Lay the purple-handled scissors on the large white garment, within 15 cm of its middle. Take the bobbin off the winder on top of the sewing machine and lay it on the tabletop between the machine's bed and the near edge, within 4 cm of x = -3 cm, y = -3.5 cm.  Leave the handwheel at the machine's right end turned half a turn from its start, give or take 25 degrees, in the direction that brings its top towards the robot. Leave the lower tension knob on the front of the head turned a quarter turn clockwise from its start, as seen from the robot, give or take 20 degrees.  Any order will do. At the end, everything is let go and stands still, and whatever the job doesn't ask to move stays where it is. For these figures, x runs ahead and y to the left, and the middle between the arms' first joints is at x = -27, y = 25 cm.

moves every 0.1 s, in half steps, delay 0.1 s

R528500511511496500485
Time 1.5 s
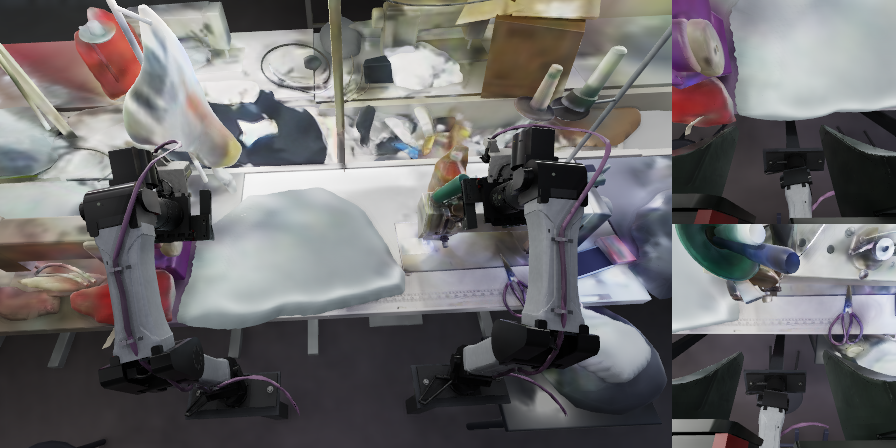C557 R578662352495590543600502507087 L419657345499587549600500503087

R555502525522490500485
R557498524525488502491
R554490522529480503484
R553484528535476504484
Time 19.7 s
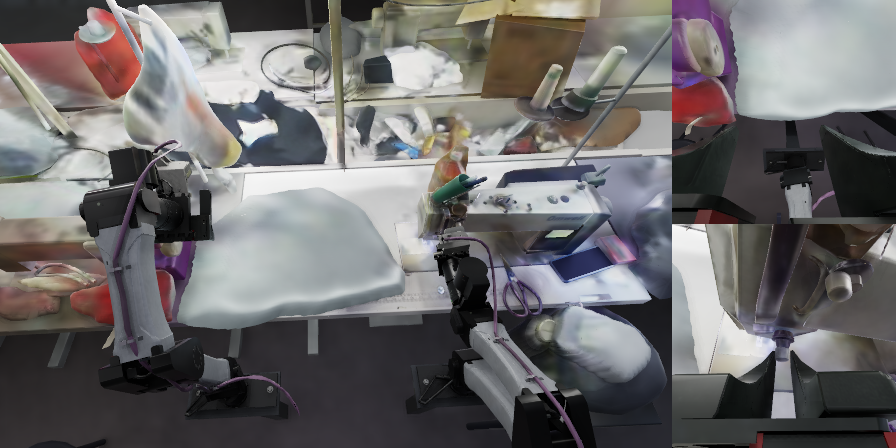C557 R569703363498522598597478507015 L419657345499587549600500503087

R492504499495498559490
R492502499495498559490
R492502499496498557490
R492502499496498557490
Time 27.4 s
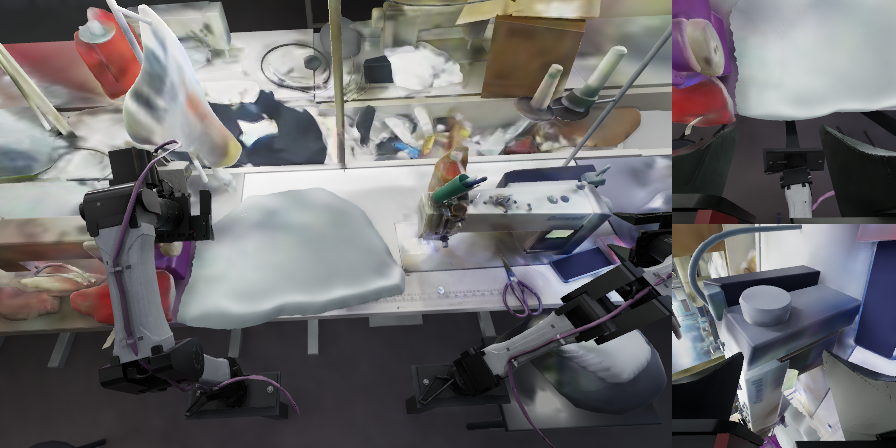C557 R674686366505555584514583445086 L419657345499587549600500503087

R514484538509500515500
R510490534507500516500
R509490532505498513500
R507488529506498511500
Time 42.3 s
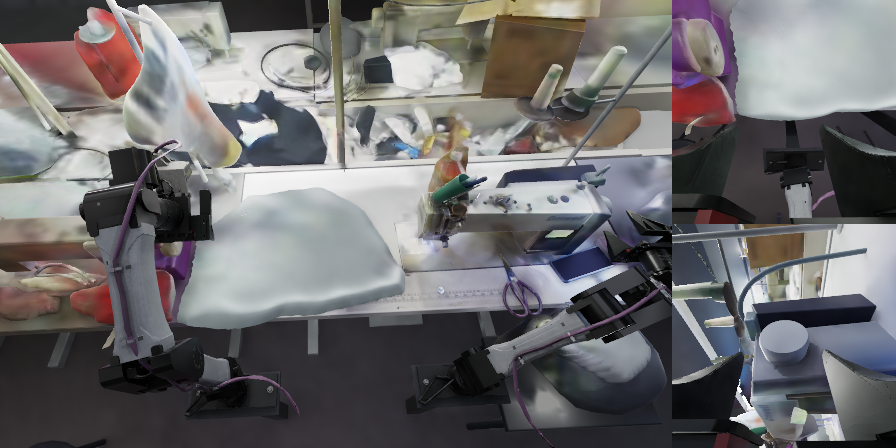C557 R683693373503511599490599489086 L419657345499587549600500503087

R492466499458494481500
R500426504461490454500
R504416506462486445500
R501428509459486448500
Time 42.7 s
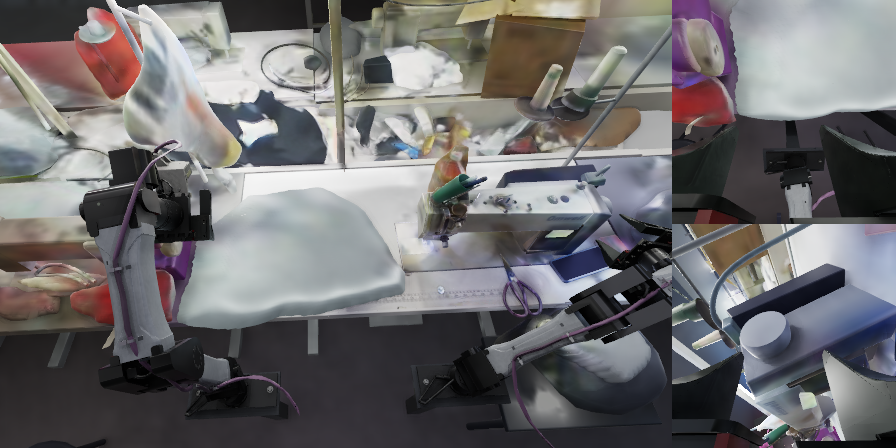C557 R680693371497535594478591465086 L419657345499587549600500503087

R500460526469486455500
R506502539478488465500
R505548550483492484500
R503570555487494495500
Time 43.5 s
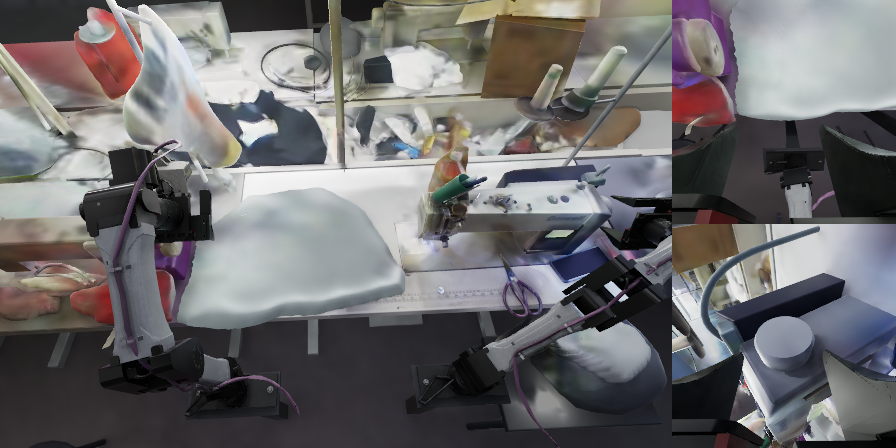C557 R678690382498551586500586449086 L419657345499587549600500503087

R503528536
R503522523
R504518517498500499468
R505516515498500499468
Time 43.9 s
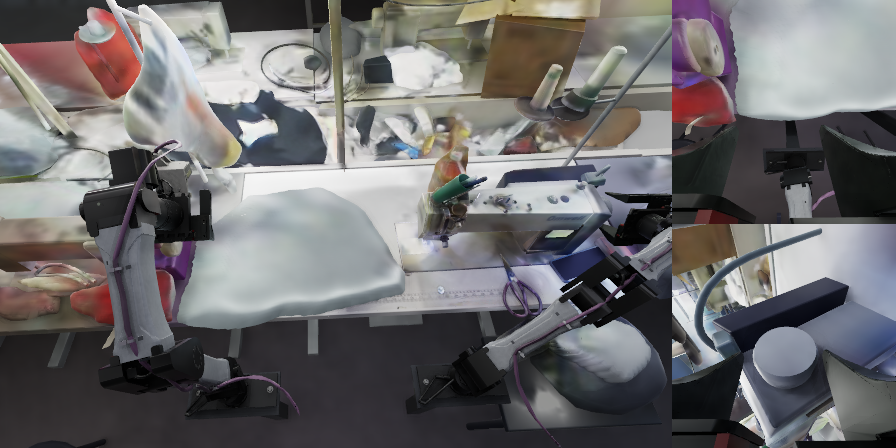C557 R678691385498552585500585448080 L419657345499587549600500503087

R502514516500500500481
R501508518503498499487
R501508518503498499487
R502508516501498498487
R504500521514498497490
R509494525526498495490
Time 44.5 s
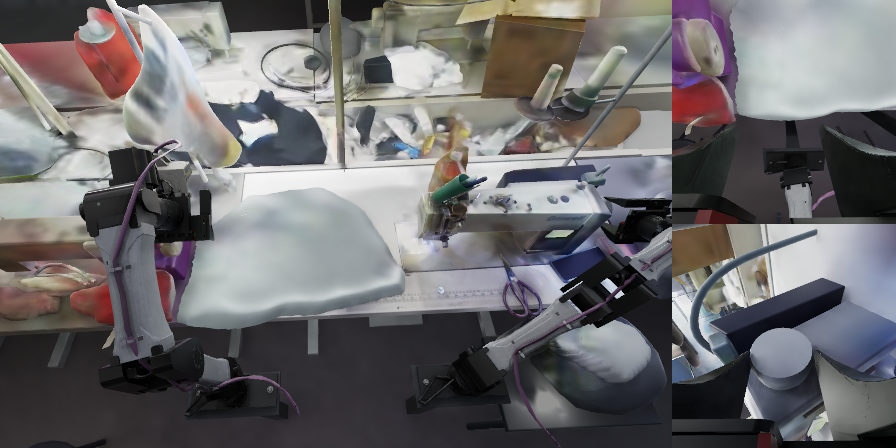C557 R679692384498552585500585448068 L419657345499587549600500503087

R505490524536498496490
R505484524535504493490
R503480523535508493490
R504478521535510495490
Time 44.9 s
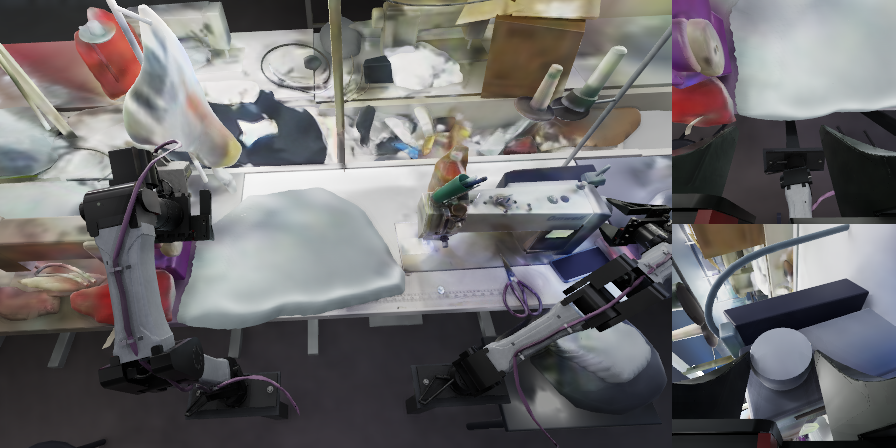C557 R679692384493529595499596470068 L419657345499587549600500503087

R502476520536512496490
R501474520538512496490
R499474517539512501490
R498476516540508503490
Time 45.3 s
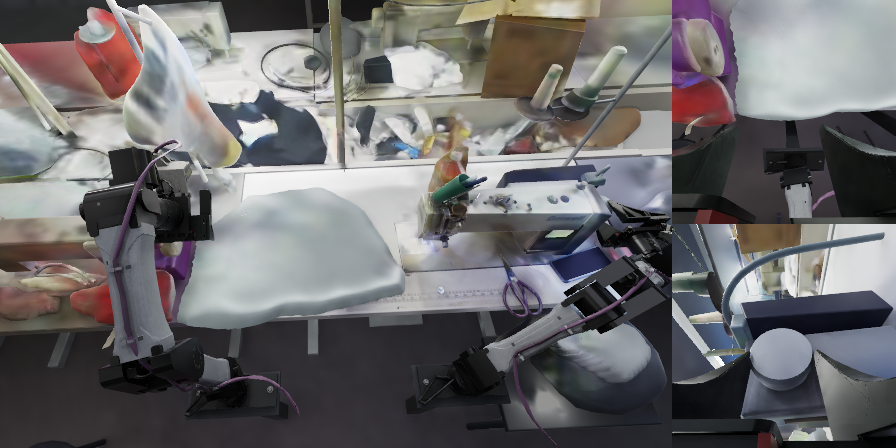C557 R679692384496503600501600497068 L419657345499587549600500503087

R498478516538504507490
R498480516536504508490
R501486518528502510490
R503492519524500510490
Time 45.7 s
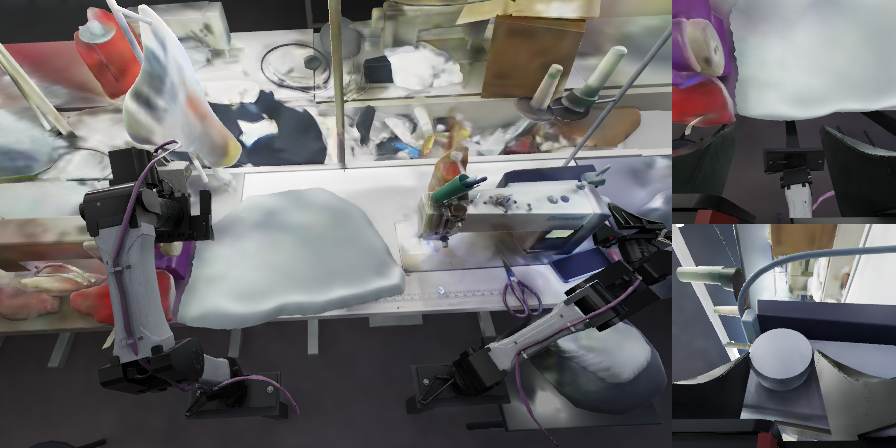C557 R679692383499485599500599515068 L419657345499587549600500503087

R503492519516500509490
R503490519510500508490
R503492519503500508520
R503492519503500508520
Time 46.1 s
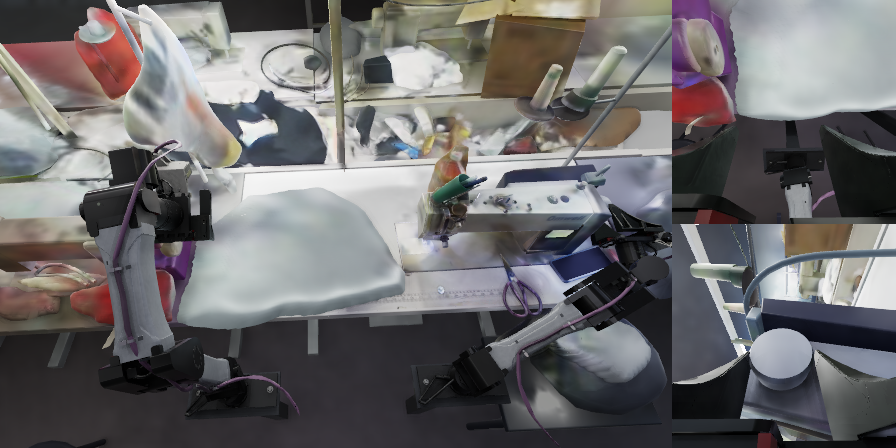C557 R679692383498478598500598522070 L419657345499587549600500503087

R503492519504502506515
R505498515
R507502509
R507506503
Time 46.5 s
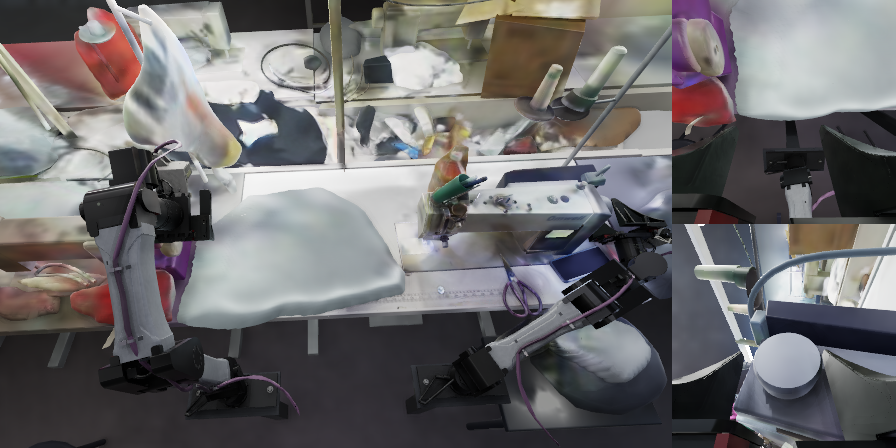C557 R678690385498477597498597523086 L419657345499587549600500503087

R519510486499506502500
R528512468499508502500
R538510449497510501500
R548508431496514500500
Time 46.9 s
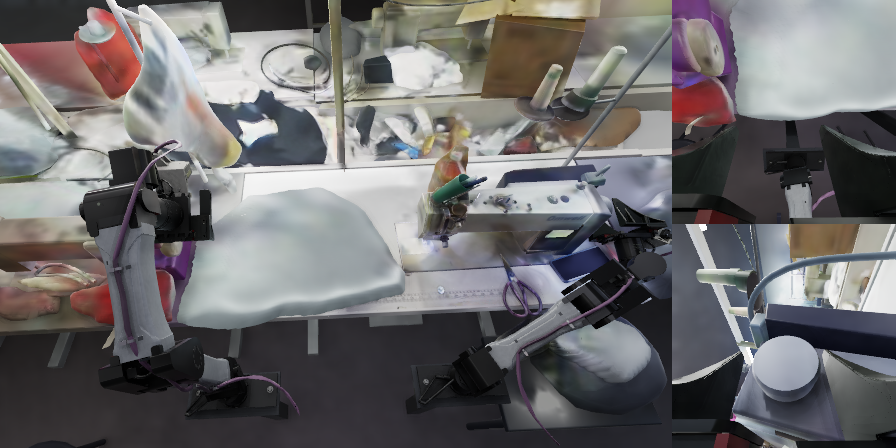C557 R680690385500476597497597524086 L419657345499587549600500503087

R541508426478512500500
R521510433461506499500
R486486451453496487500
R464444466458488465500
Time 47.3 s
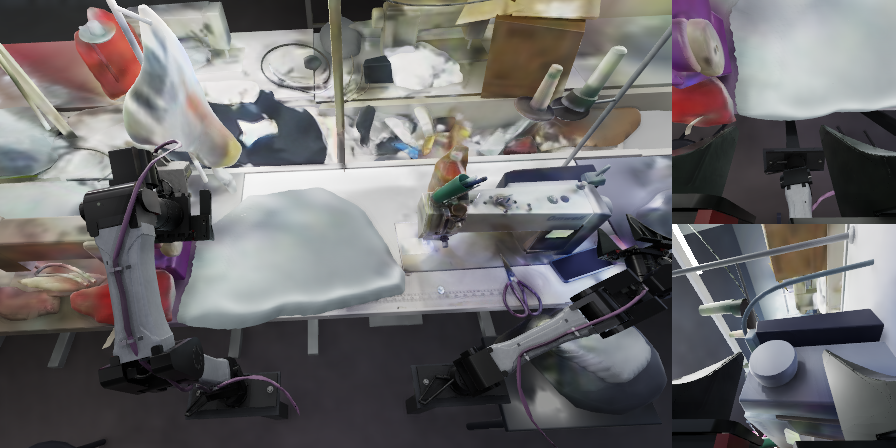C557 R689700376510499599477597503086 L419657345499587549600500503087

R456426475461484454500
R461434475460482451500
R472436480460480449500
R482426486465480444500
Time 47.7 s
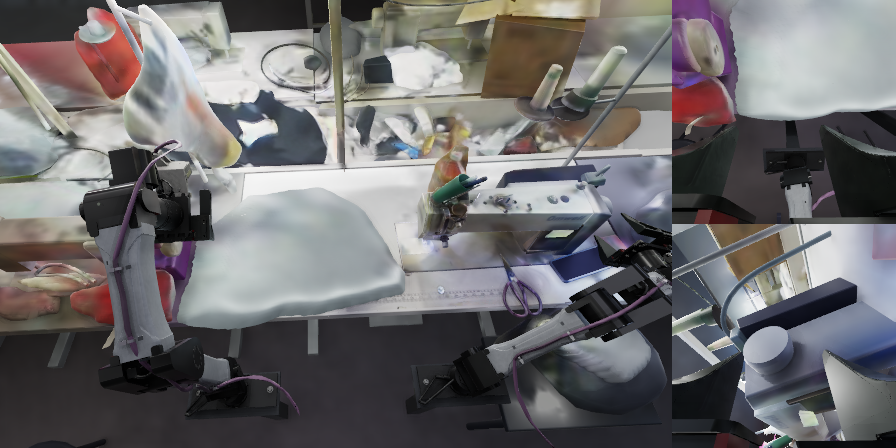C557 R683697374502525597473593477086 L419657345499587549600500503087

R491418490465480442500
R493418495463480448500
R494444515473482454500
R499490528483486463500
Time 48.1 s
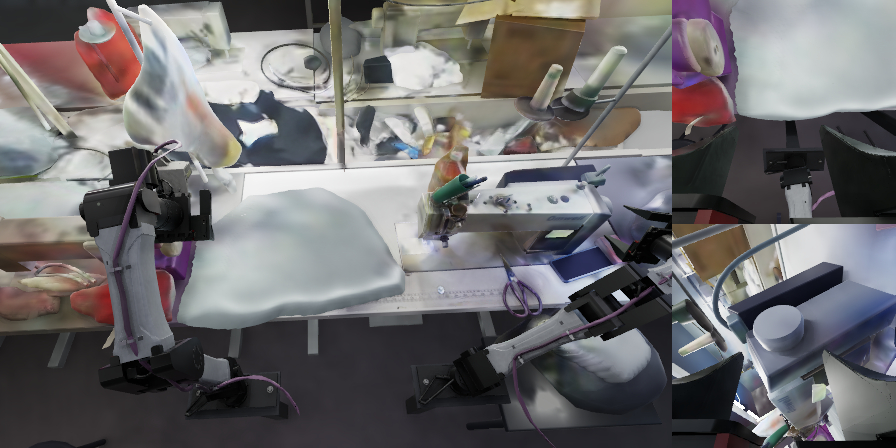C557 R680685372499546589487588454086 L419657345499587549600500503087

R497534538490490483500
R496548542493494495500
R494540545497494497500
R495526548
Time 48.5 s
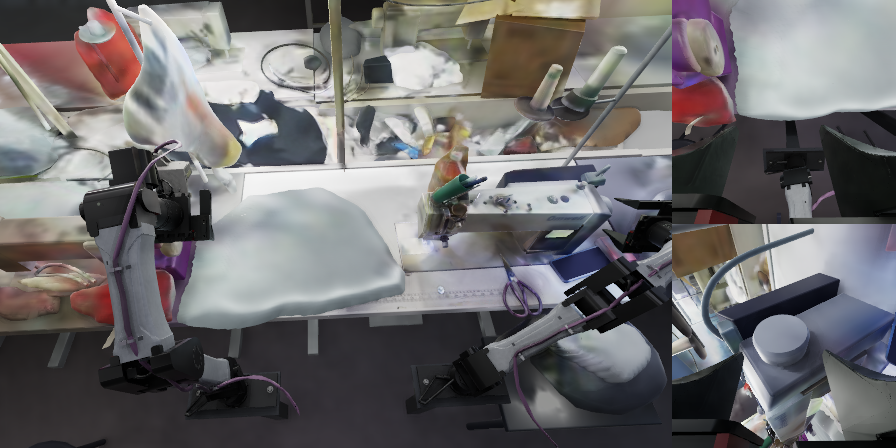C557 R679690380499553585499585447086 L419657345499587549600500503087

R497514544
R497510540
R499504523
R499498513
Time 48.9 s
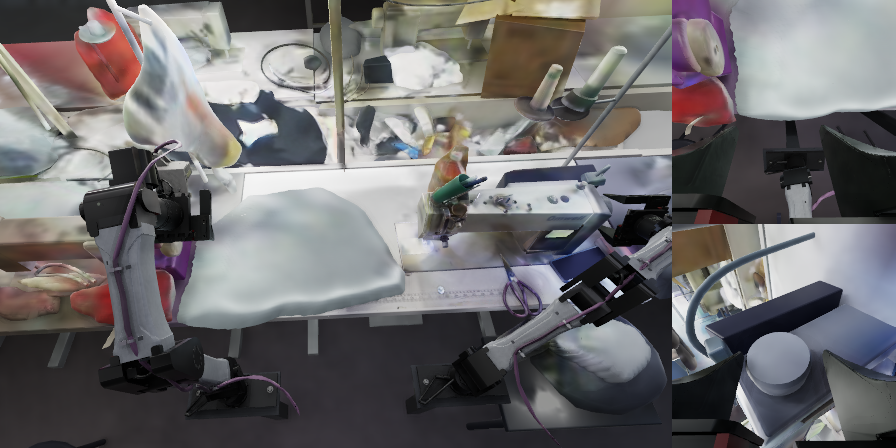C557 R679694386499554584500584446086 L419657345499587549600500503087

R500494504504498500468
R501492503504498500468
R499494502504498500481
R501498498504498500485
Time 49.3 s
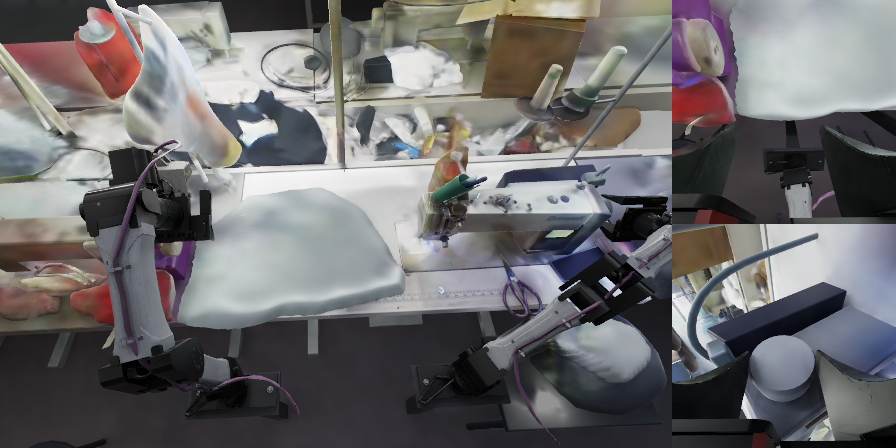C557 R679693387499553585500585447070 L419657345499587549600500503087

R501498498502498501485
R498498499502498501485
R503490503516498498490
R506484507528496496490
R504480506534498497490
R504478506533504494490
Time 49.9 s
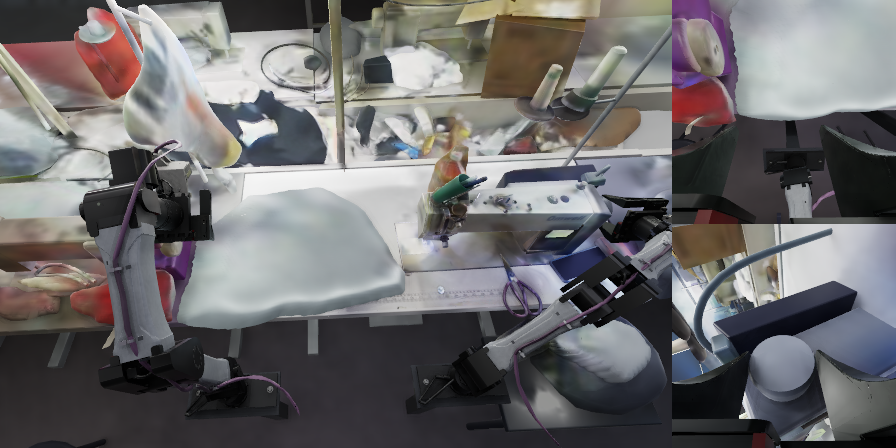C557 R679693387495542591500591458070 L419657345499587549600500503087

R503474503535508495490
R503472503536510496490
R502472501538510496490
R499472497539512499490
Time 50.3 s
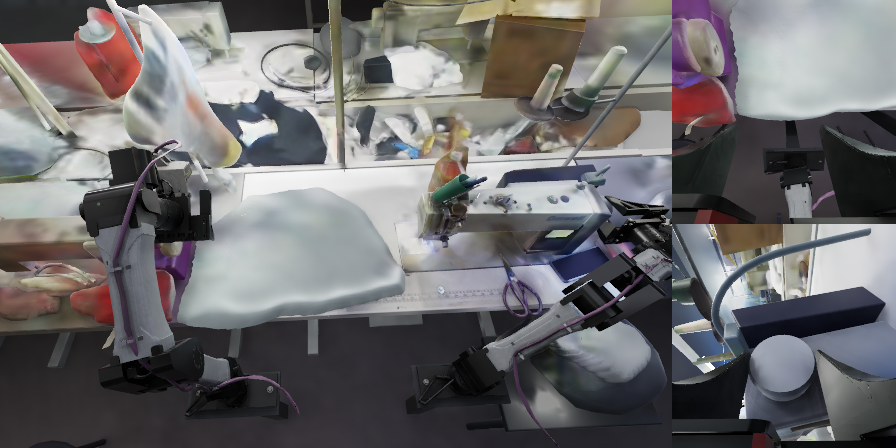C557 R679692387493518598499598482070 L419657345499587549600500503087

R499474497539510501490
R497476497539506505490
R497480497537504509490
R497482497535502510490
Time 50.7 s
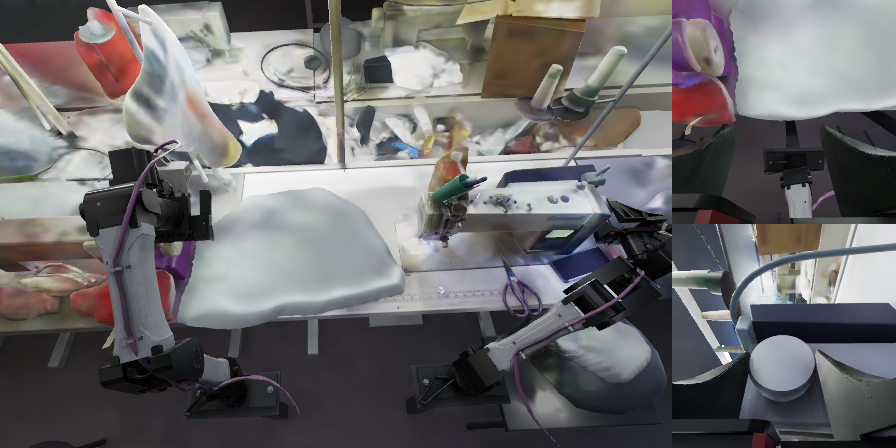C557 R679692386497494600501600506070 L419657345499587549600500503087

R501490498526502511490
R503494499520500510490
R504496502511498509490
R504496502505498509490
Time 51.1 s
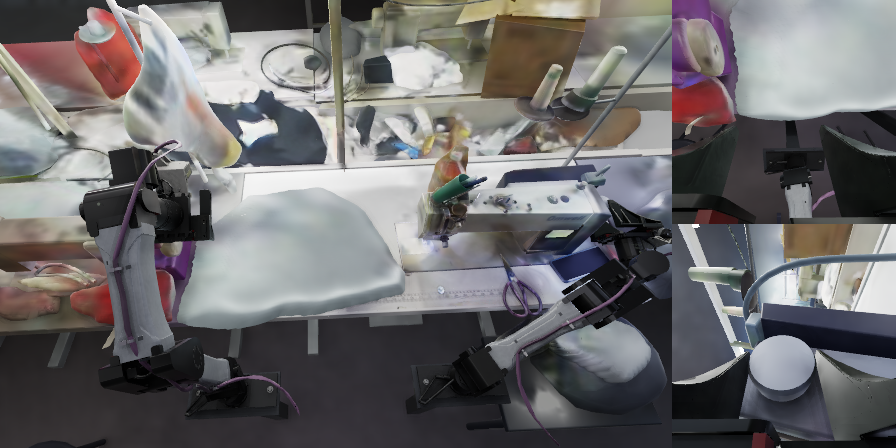C557 R679691386499478598500598522070 L419657345499587549600500503087

R502496501501498507490
R502498501501498507518
R502498501501498507518
R502498501501500507514
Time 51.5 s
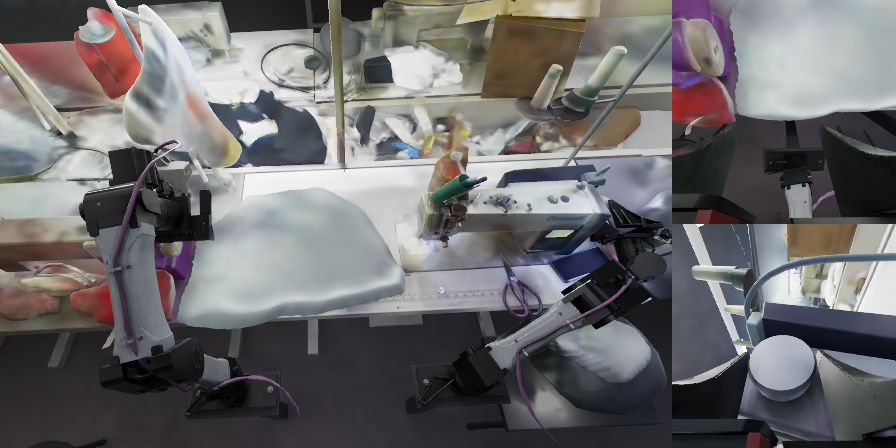C557 R679691386499477597499597523079 L419657345499587549600500503087

R502496501
R502494501
R502494501
R502494501
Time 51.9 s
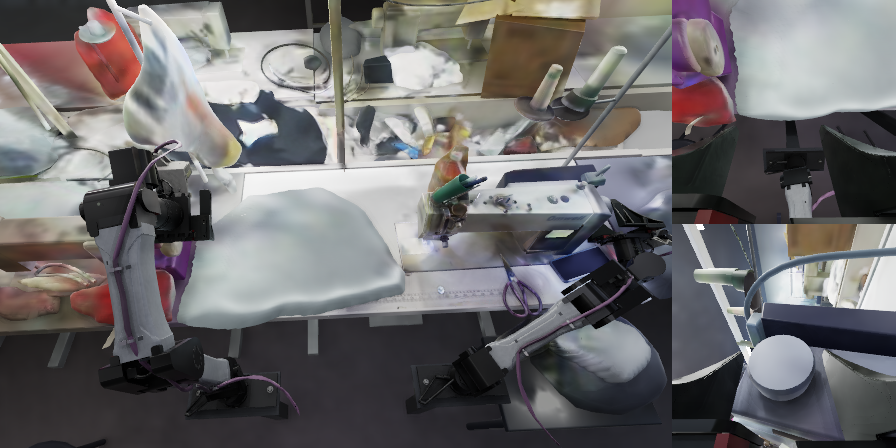C557 R679691386499477597496597523086 L419657345499587549600500503087

R502496501
R502496501
hold
hold
hold
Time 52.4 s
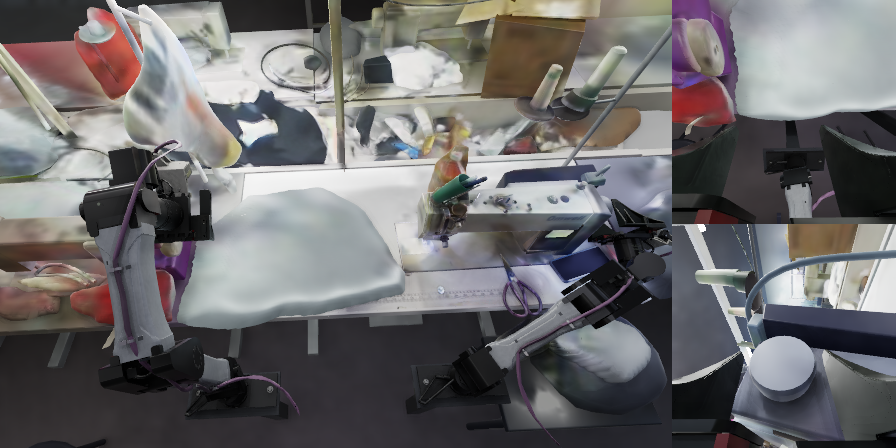C557 R679691386500476597496597524086 L419657345499587549600500503087

hold
hold
R511500485499502497500
R524500469498506499500
R537500448496510498500
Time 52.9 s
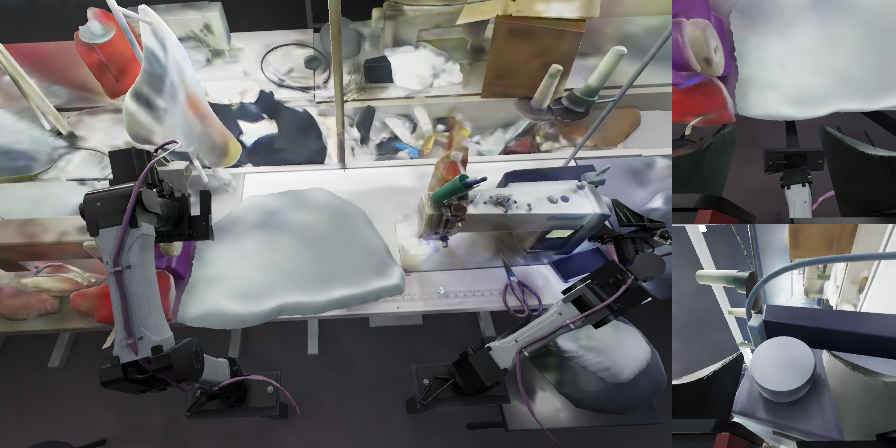C557 R679691386500476597497597524086 L419657345499587549600500503087

R546502430496514500500
R537504427478510500500
R519502434462506502500
R489478454454496490500
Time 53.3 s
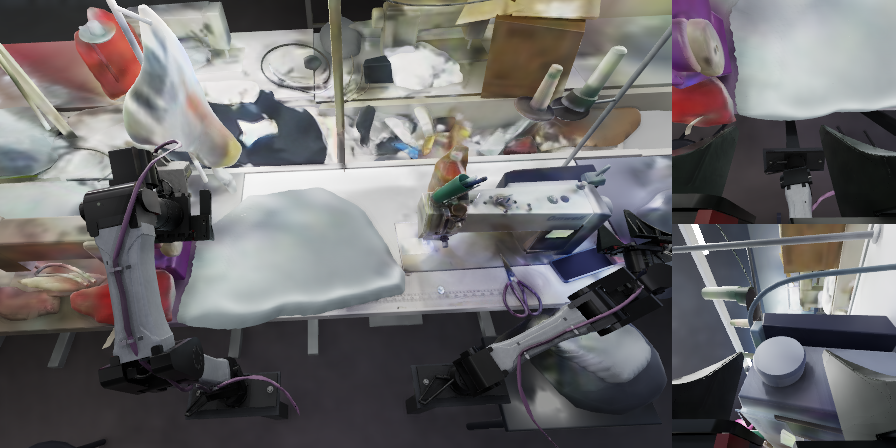C557 R687696378509485599489598516086 L419657345499587549600500503087

R469450470458488472500
R457446452472496454487
R454458427483504441487
R465478418489510452492
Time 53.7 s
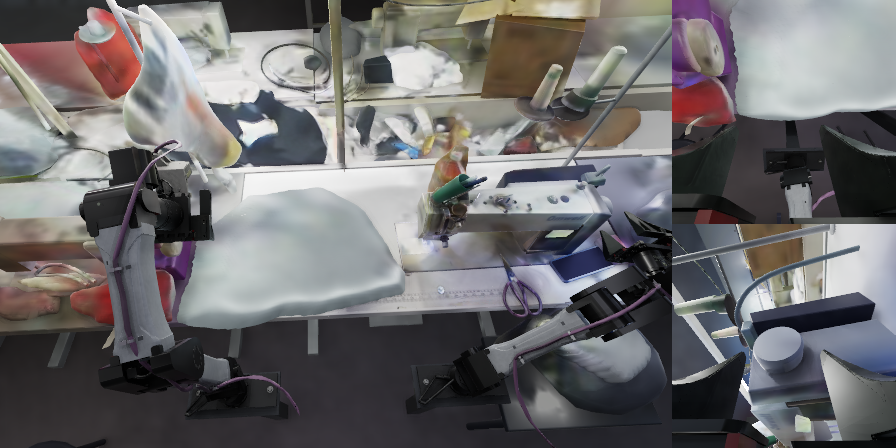C557 R683693373508508599491599493078 L419657345499587549600500503087

R465496418487510458493
R455506425485504457493
R442510437482496454491
R436508445481488447495
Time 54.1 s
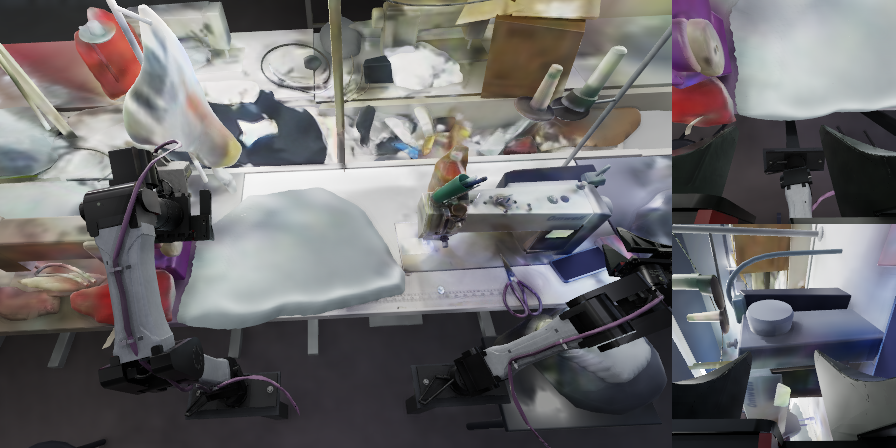C557 R677694362514513598510598485067 L419657345499587549600500503087

R431508452480482444493
R430510454481478442495
R430510454481476440492
R431512452482476439495
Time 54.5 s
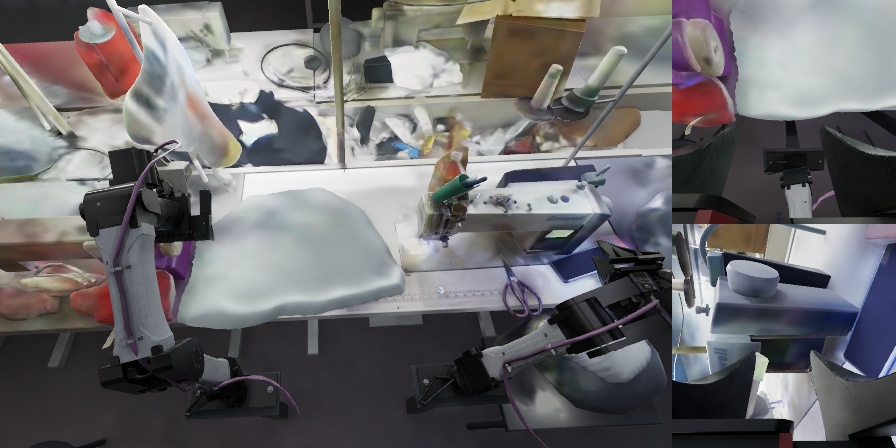C557 R665698355510524596534590474057 L419657345499587549600500503087

R431512452482474439493
R430514454482474439495
R434514455484474439493
R438518455484476439495
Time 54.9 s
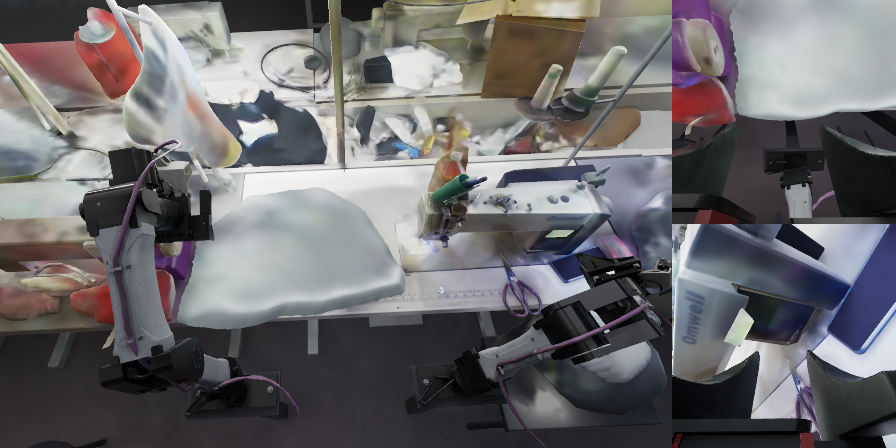C557 R655702350506532595555578470050 L419657345499587549600500503087

R442522457485476442493
R443526459484474444495
R444528462487472447500
R447530465486470449500
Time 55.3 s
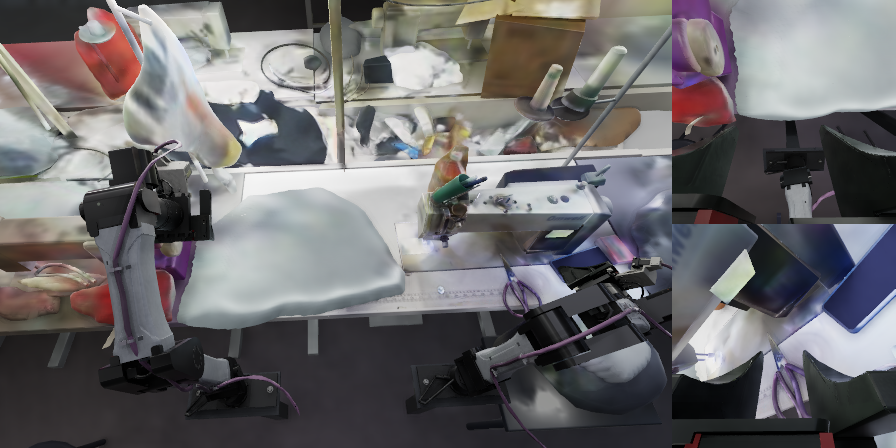C557 R645706344503540592577558472042 L419657345499587549600500503087

R448532468490468450500
R449534470492466451500
R448536474493462454500
R449536477494460456500
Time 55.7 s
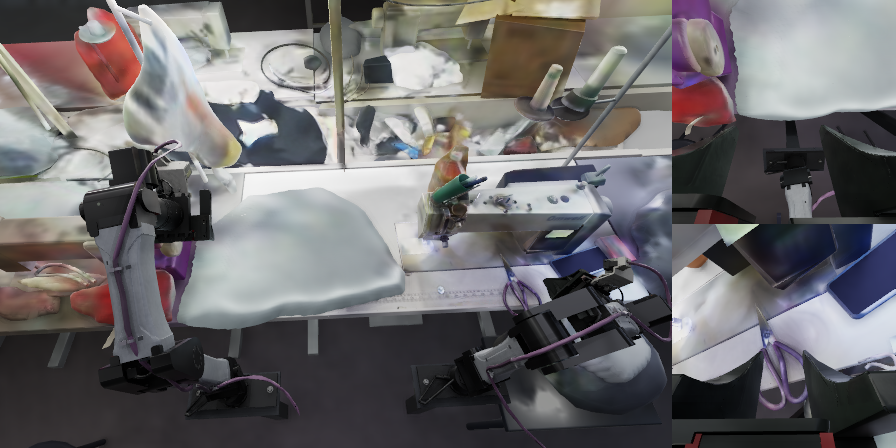C557 R637713339499547589591537482042 L419657345499587549600500503087

R466522484499470467500
R469518487500472470500
R466518488500474474500
R460520486499476476500
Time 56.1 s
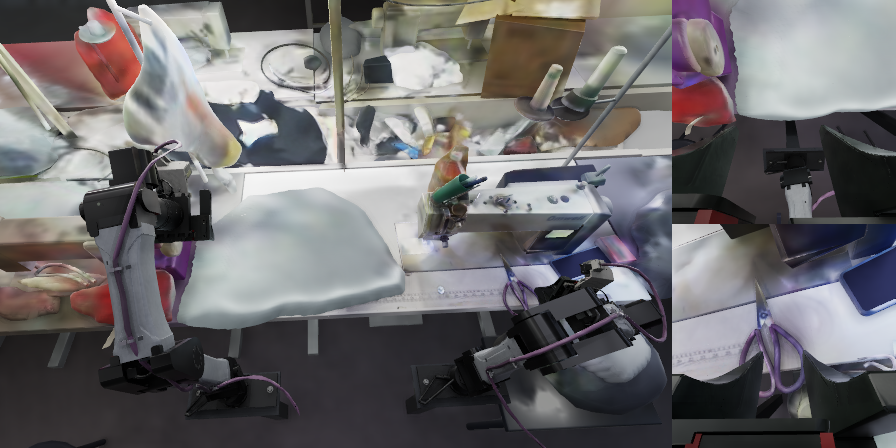C557 R633718336494551586598520495042 L419657345499587549600500503087

R467512491501482483500
R470508494502484486500
R469506496502484490500
R465508496501484492500
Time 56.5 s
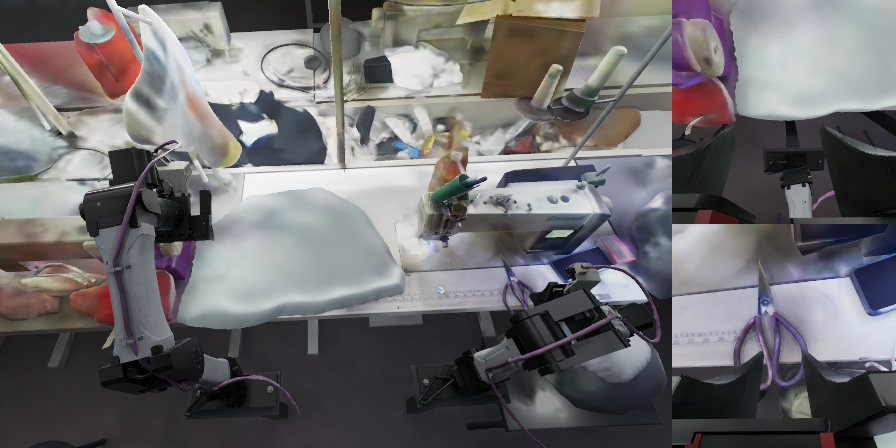C557 R631721334492554584600509504042 L419657345499587549600500503087

R467508497501484492500
R467508497503486493500
R465508496503486493500
R468506498503488497500
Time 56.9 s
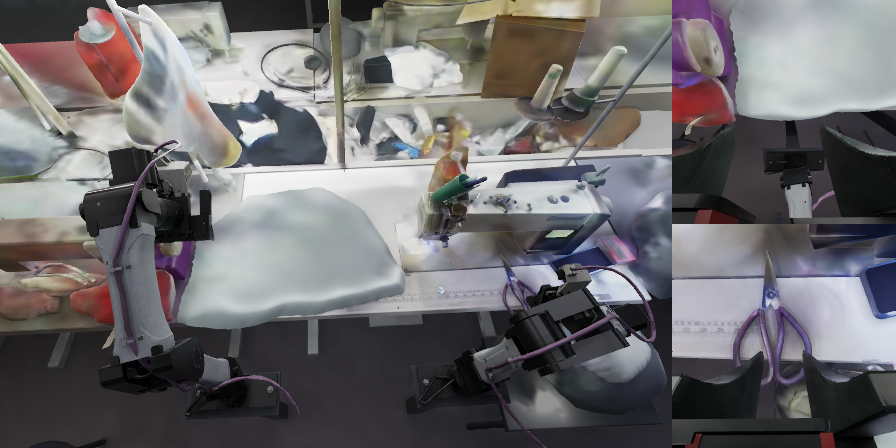C557 R629724333490556583599503510042 L419657345499587549600500503087

R472500499503492499500
R476498501504496502500
R476496501504498506500
R476496501505498509500
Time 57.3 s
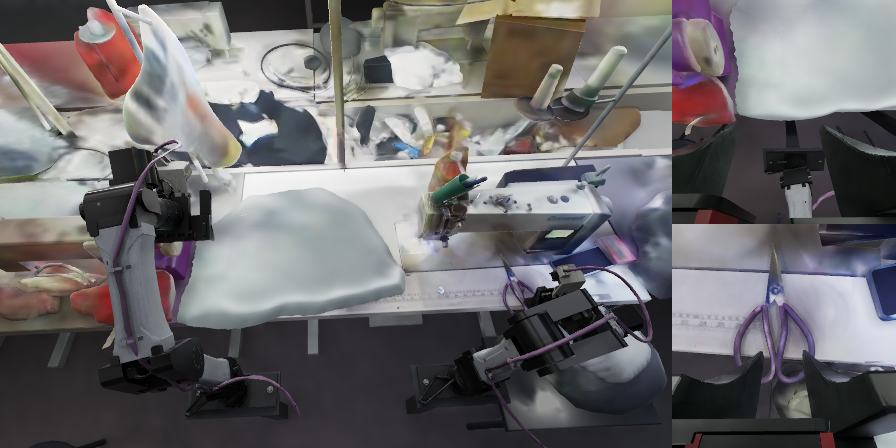C557 R628725332489557582599499513042 L419657345499587549600500503087

R477496503506498507500
R481494503507498505500
R485494505505498504500
R493494506
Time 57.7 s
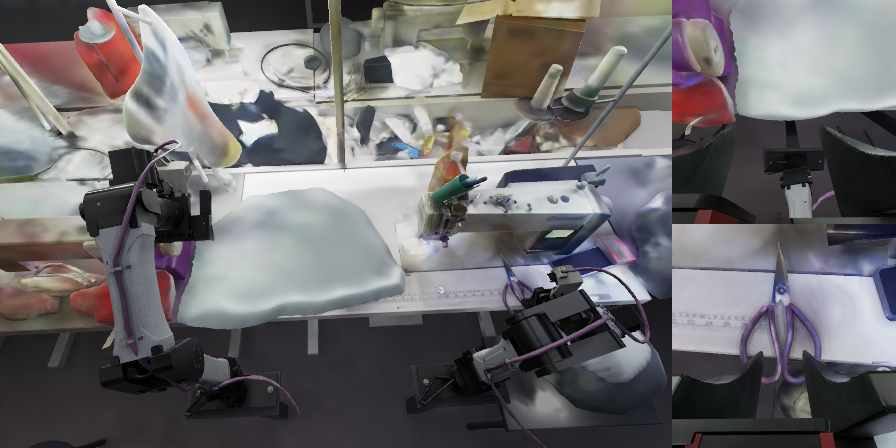C557 R626724332488556582599501514042 L419657345499587549600500503087

R495498502
hold
hold
hold
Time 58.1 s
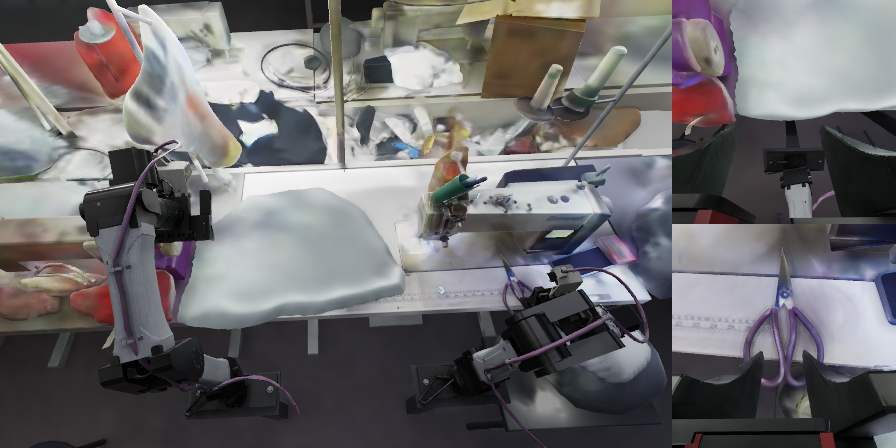C557 R625724333487555583599501515042 L419657345499587549600500503087

hold
R503518503
R503536508
R503544508
R498546504497504507500
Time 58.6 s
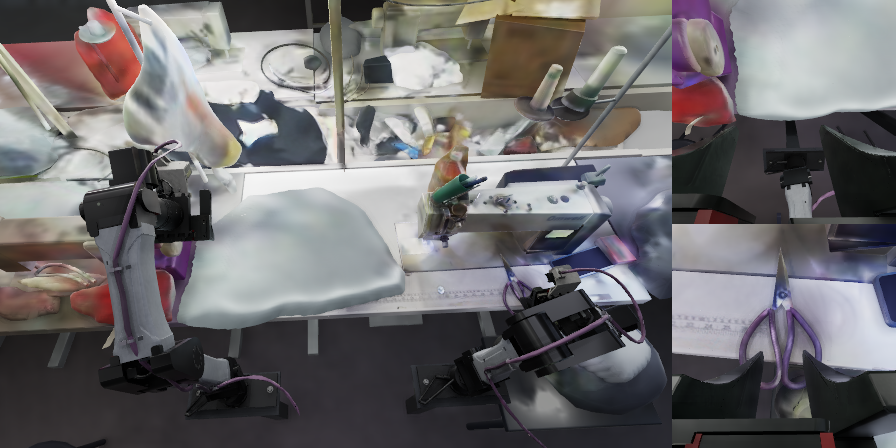C557 R626726334488554583599498515042 L419657345499587549600500503087

R497542501497504507500
R498538499497504507500
R496530498497502507500
R498520499498502506500
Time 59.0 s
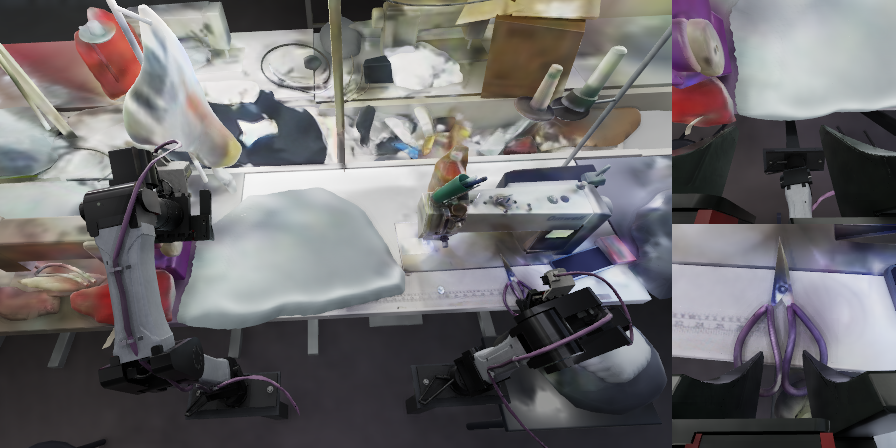C557 R625731334488554583599499515042 L419657345499587549600500503087

R503514499
R503512499
R502512501
R502512501
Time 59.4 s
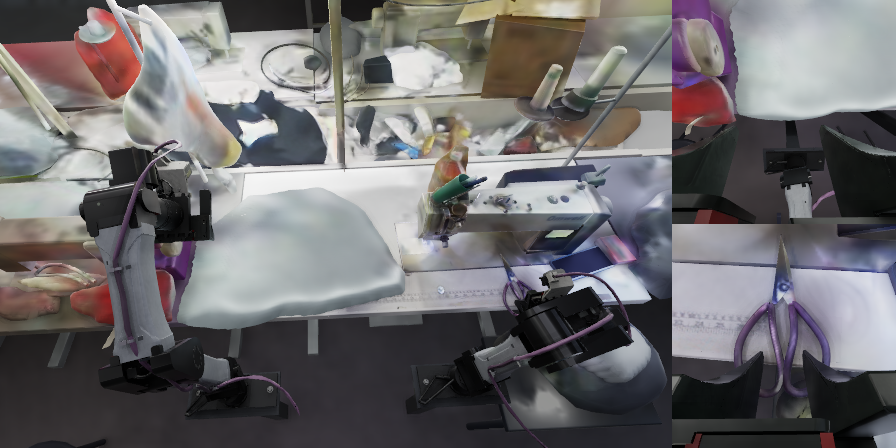C557 R625732334488554583599500515042 L419657345499587549600500503087

R500510500
R499510497497502503460
R499508497497502503460
R498510495494502504480
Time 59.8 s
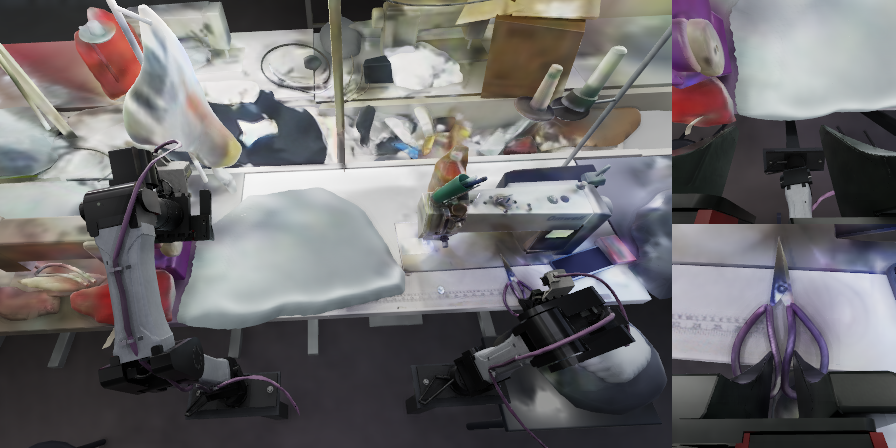C557 R626732335488553584599500514020 L419657345499587549600500503087

R498508495495502502482
R500508496495502502482
R498508495495502502482
R498496495
R500484496
R501466492
R503448486
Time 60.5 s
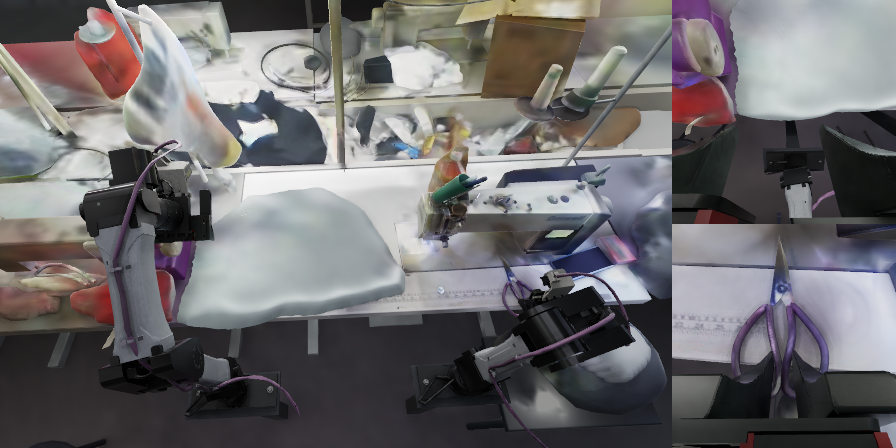C557 R625732334486554583599503514019 L419657345499587549600500503087

R515452491501500492490
R530454501507498483490
R537456509511498479490
R536458508511498479490
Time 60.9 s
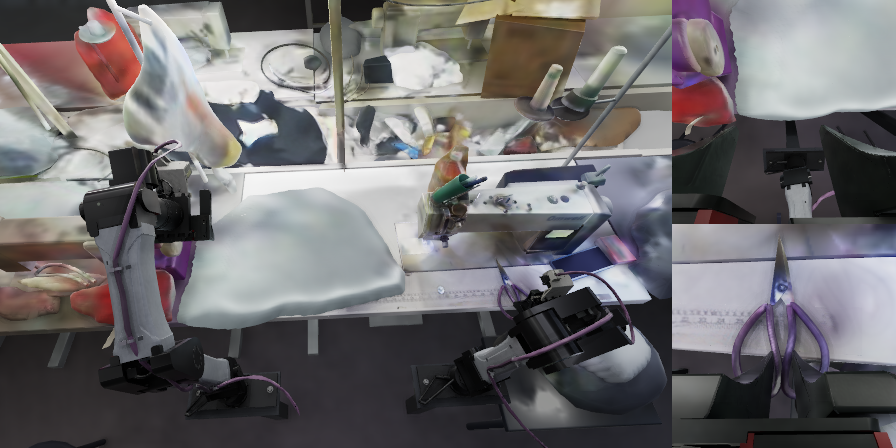C557 R621730332482557580598511513019 L419657345499587549600500503087

R536458508511498479490
R536458508511498479490
R530460510511498483490
R518470509511498489490
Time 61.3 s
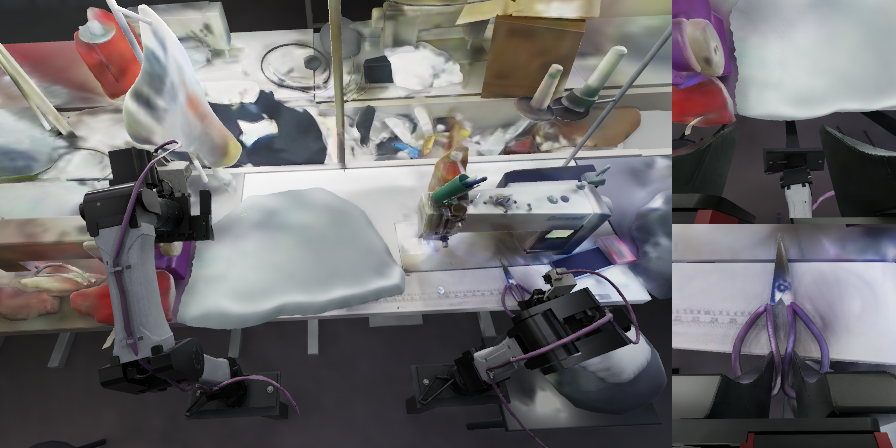C557 R624728332486558580599505514019 L419657345499587549600500503087

R506482507509498495490
R498490506506500500490
R498492506
R497496503
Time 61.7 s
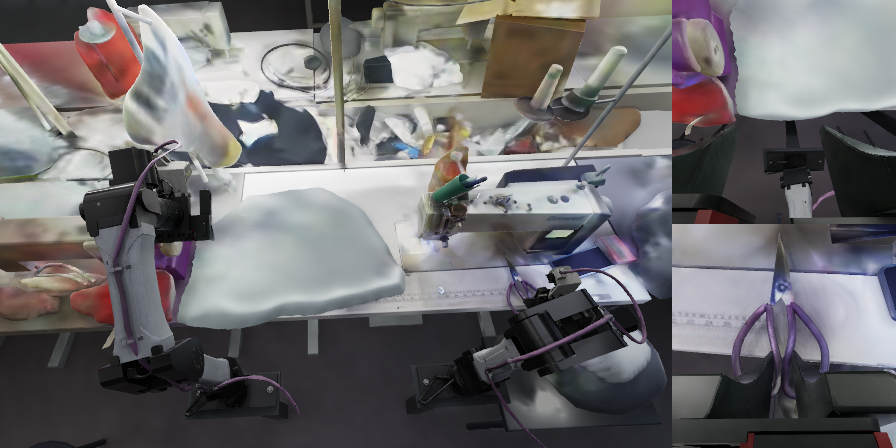C557 R626726333487556582599501515019 L419657345499587549600500503087

hold
hold
hold
hold
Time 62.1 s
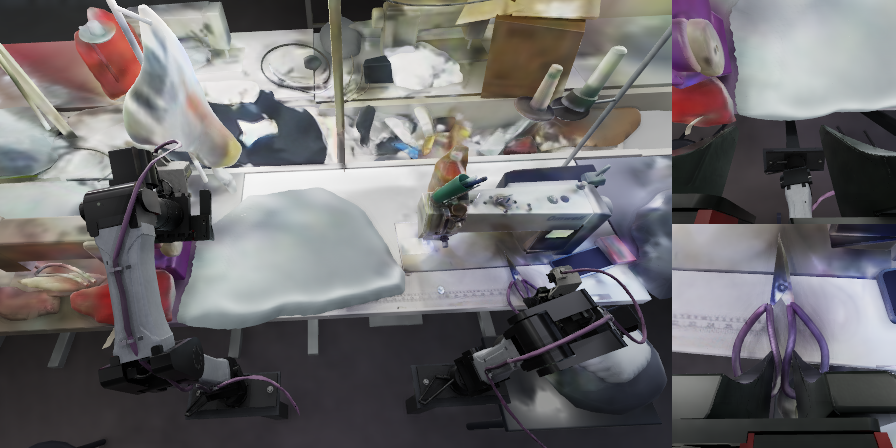C557 R626725333487555583599501515019 L419657345499587549600500503087

R473488497497484501490
R448474494496468498490
R442462498498452488490
R452456502505444476490
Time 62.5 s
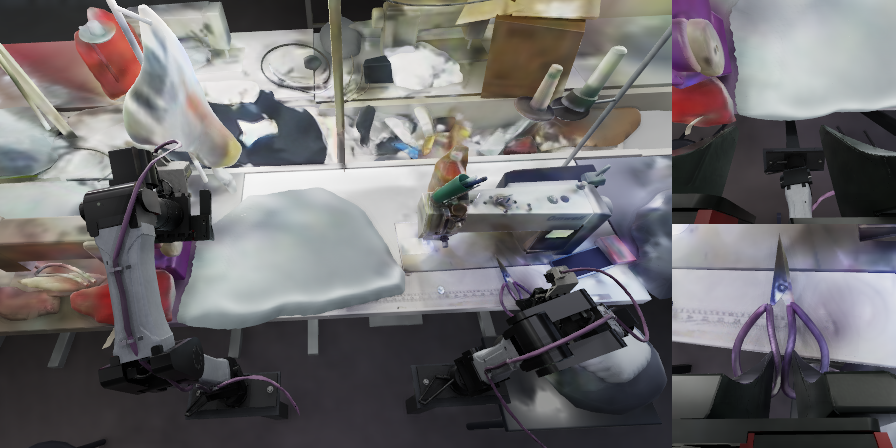C557 R618723330476556579597512520019 L419657345499587549600500503087

R448460506506442474490
R442464504506442474490
R435468501504448476490
R432474498503454477490
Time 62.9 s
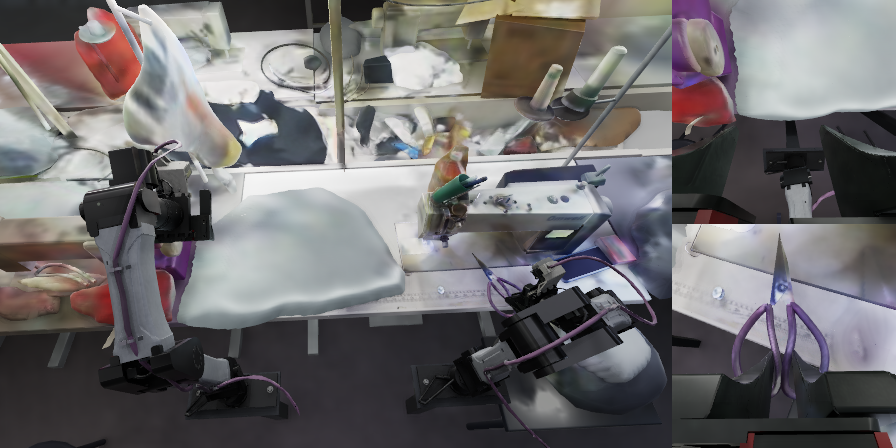C557 R605714330456555571587508548019 L419657345499587549600500503087

R443484496501464481490
R435490495500472489490
R423494492498476495490
R406496487496478500490
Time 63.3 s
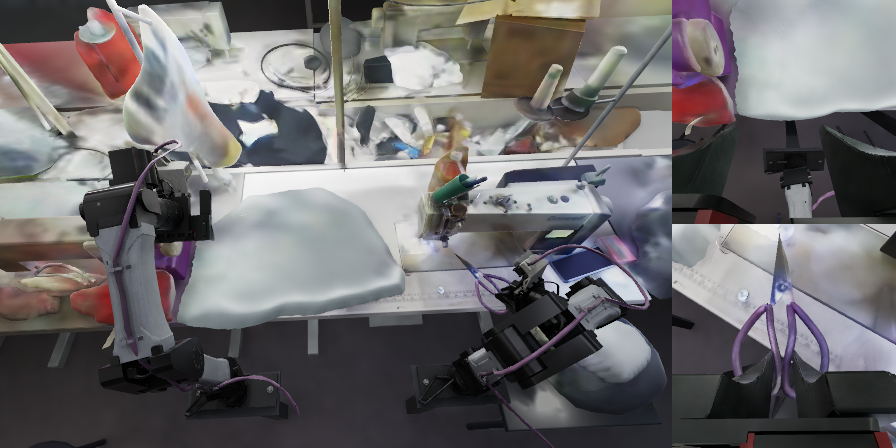C557 R598709330451557566580499560019 L419657345499587549600500503087

R428504485493486501490
R428506485491488505490
R417504485490488509490
R404500486490486509490
